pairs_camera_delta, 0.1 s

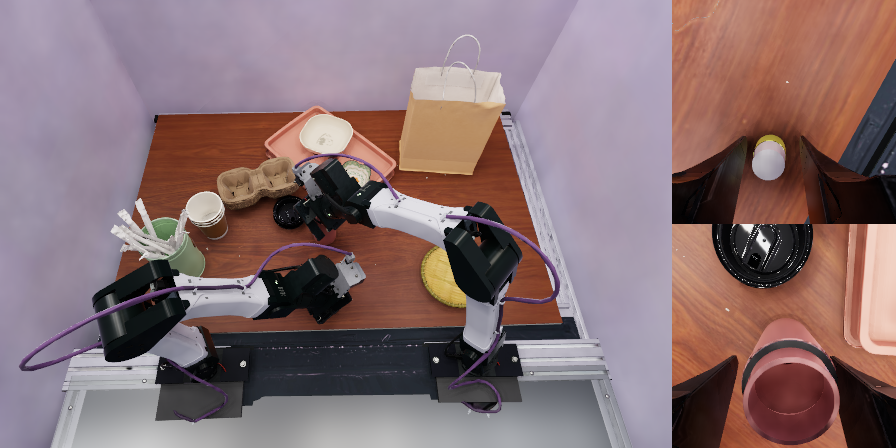R -34 -11 989, -46 1 89, 69 -63 37, 74. L -10 187 960, 56 12 82, 47 77 -44, 44. Camera 947, 0 -49 -87

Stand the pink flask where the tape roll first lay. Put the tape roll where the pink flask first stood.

R: position x=+1 y=-1 z=+3 rotation rx=+0.4 ry=-0.4 rz=+0.2 grip=-4 | L: position x=-1 y=-2 z=+0 rotation rx=+0.1 ry=-0.1 rz=+0.6 grip=-4
